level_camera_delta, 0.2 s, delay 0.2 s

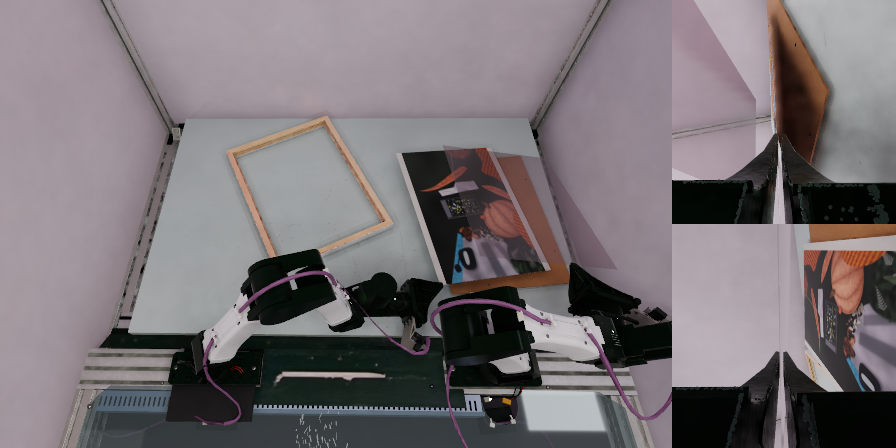R 484 781 334, 25 26 93, -17 96 -22, 2. L 220 901 340, 97 22 7, -22 97 -2, 1. Camera 959, -2 87 50, 100 2 0

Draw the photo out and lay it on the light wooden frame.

R500500500500500500498 L449475530500469496499
